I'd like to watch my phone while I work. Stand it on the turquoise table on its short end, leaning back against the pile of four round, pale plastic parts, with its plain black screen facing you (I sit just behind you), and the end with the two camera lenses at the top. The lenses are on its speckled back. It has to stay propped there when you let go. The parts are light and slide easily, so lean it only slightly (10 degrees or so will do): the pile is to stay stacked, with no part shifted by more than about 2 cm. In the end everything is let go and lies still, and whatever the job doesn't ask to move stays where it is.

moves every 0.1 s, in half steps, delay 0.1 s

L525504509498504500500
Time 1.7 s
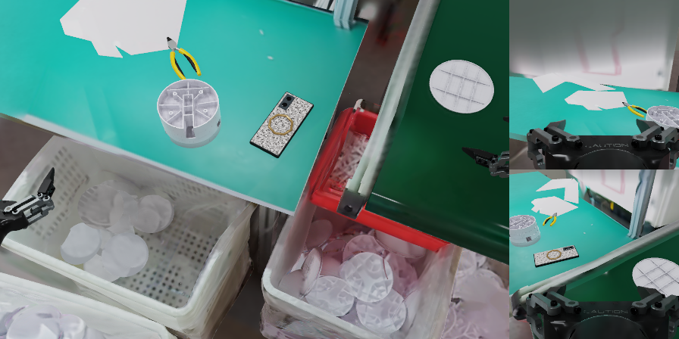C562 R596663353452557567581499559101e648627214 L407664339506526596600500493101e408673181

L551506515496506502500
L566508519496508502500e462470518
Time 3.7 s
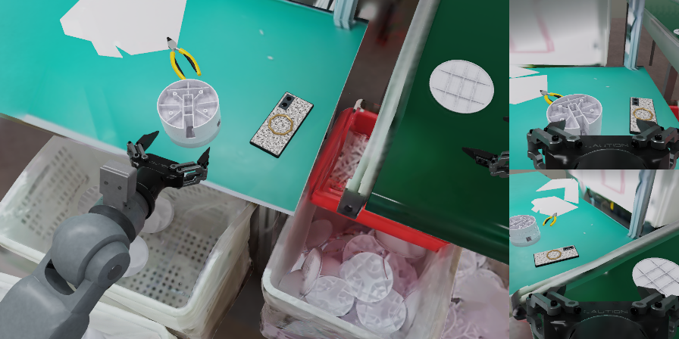C562 R596663353452557567581499559101e648627214 L473679361532543584593502464101e399669227

L560532522494508501500
L558530522494508501500
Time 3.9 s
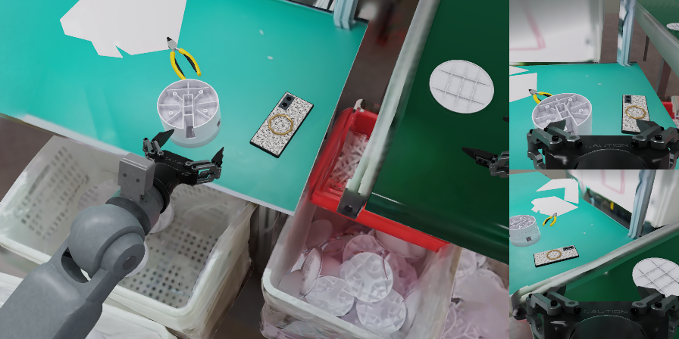C562 R596663353452557567581499559101e648627214 L479682363534545582592502461101e401670232

L558534522494508501500e504482557
L556536526496508502500e502474559
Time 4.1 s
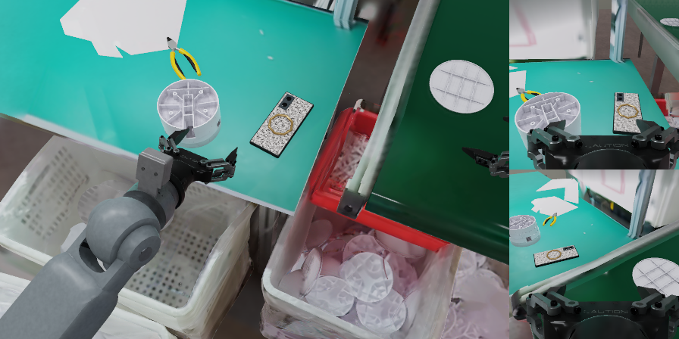C562 R596663353452557567581499559101e648627214 L486684365537547580591501458101e402669237

L552542523494508503500
L552546521494508503500
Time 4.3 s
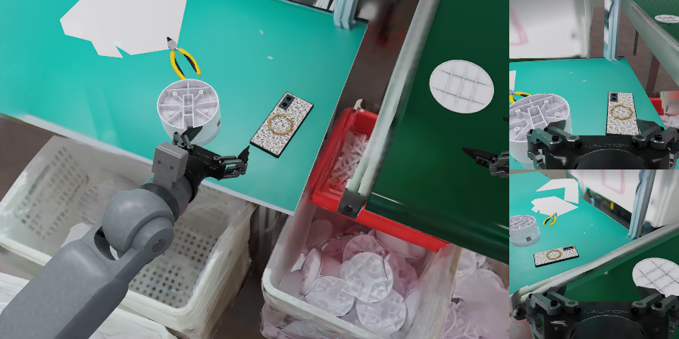C562 R596663353452557567581499559101e648627214 L491689368539549578589501455101e403668243

L550544523496508502500
L544544521494508501500e507474549
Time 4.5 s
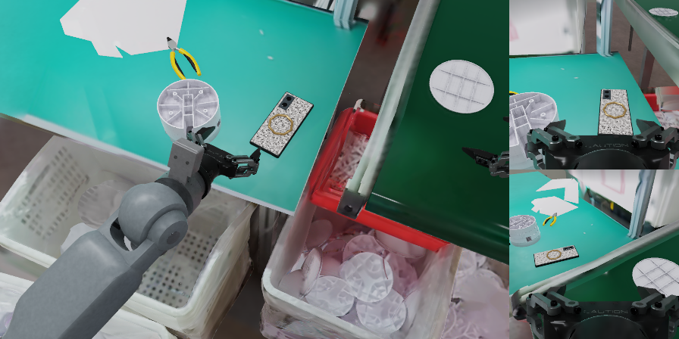C562 R596663353452557567581499559101e648627214 L497693370541550576588501452101e406668247

L525528515496504502500e492462541
L513526513498504504500
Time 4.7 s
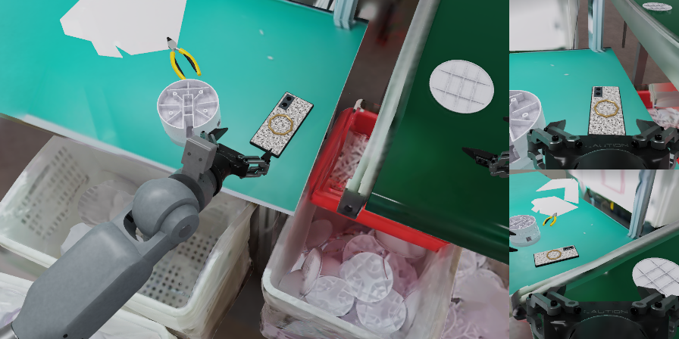C562 R596663353452557567581499559101e648627214 L500695372542551575587501451101e406666251

L515534510
L517526512498504500500
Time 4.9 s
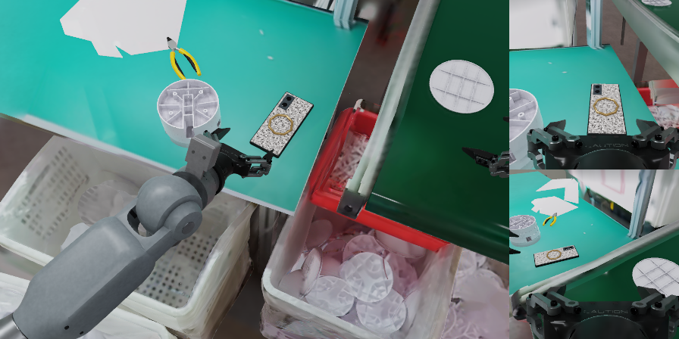C562 R596663353452557567581499559101e648627214 L502699373543553574586501450101e407665253

L515522508e495468528
L507516509498502502500e489462529
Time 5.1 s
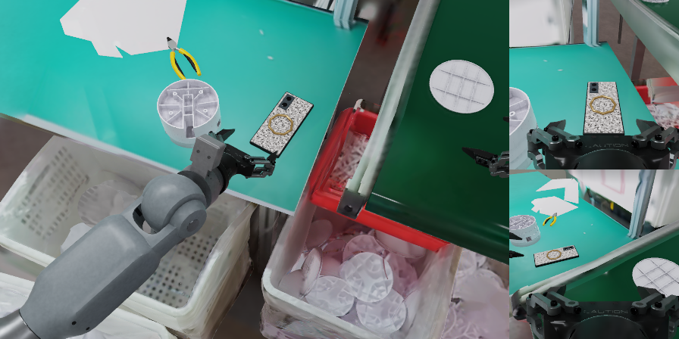C562 R596663353452557567581499559101e648627214 L504701374544552573586499448101e407663255

L504518504
L506516505
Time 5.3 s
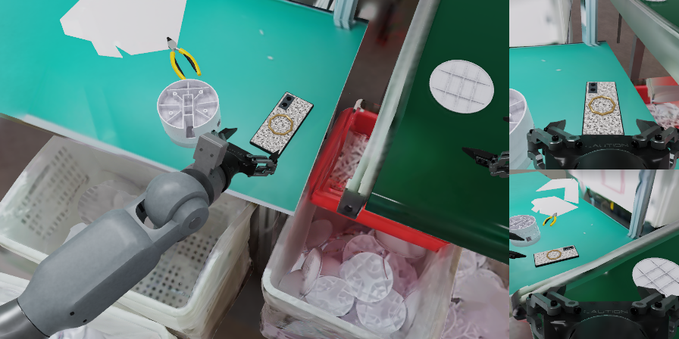C562 R596663353452557567581499559101e648627214 L504703374544554572585500448101e406661258

L512514503e498480518
L510512505498502500500e496474520
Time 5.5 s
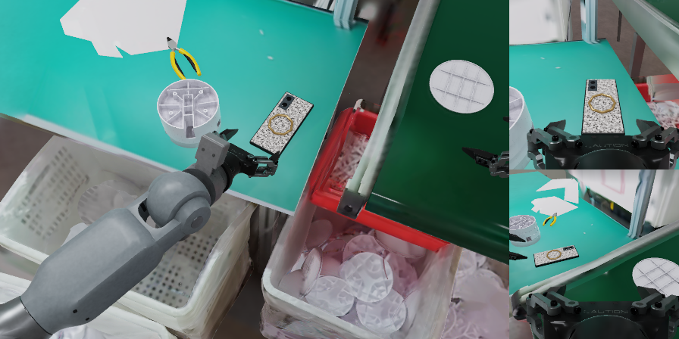C562 R596663353452557567581499559101e648627214 L505704375544554572585500448101e406659259

L504512504
L502508502
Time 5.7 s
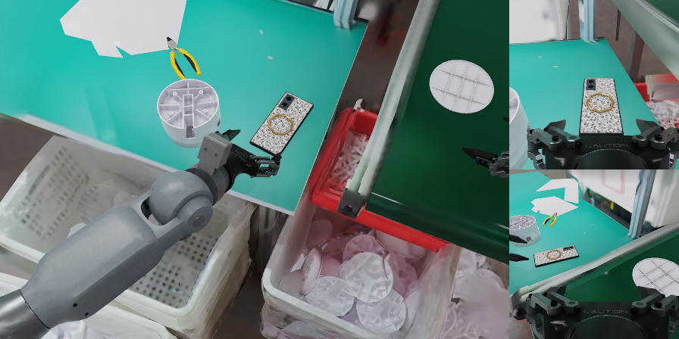C562 R596663353452557567581499559101e648627214 L505705375544554571585500447101e406658260

L504504498
hold
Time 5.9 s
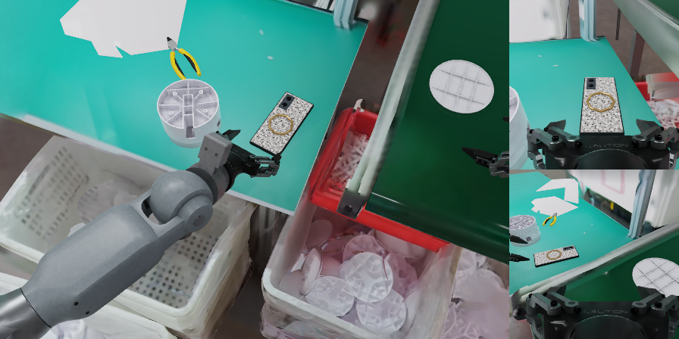C562 R596663353452557567581499559101e648627214 L506705375544554571585500447101e407658261

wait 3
L514516522
L528530541500502500500
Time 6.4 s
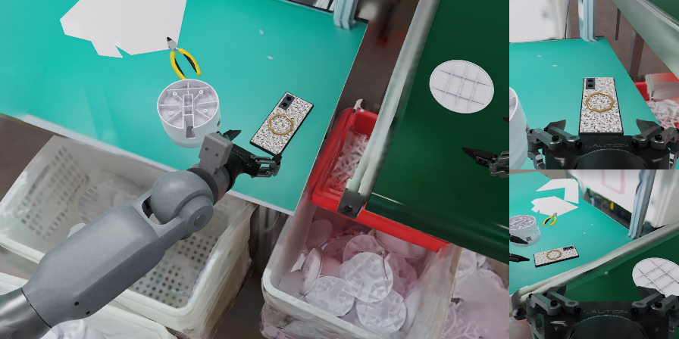C562 R596663353452557567581499559101e648627214 L507706377545554571585500447101e408658262

L524530537
L512526535
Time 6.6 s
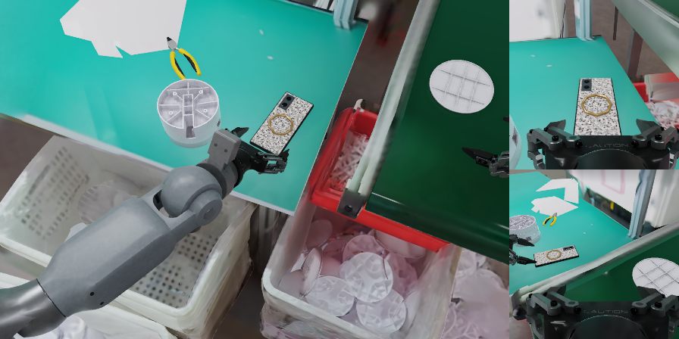C562 R596663353452557567581499559101e648627214 L511710380546554570584499446101e412659265

L513524531e523492528
L513520527e519488528
